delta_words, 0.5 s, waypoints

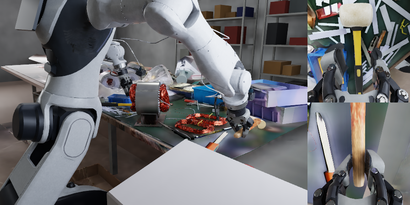R 327 338 914, 33 84 43, 79 0 -62, 24. L -137 305 1457, 31 95 -9, -25 -1 -97, 48. Camera 396, 0 24 97, 100 0 0

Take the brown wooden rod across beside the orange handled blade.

R down 32 tipaway 0 close 24 L right 2 down 54 away 2 tipaway 2 ccw 1 tipleft 7 close 6
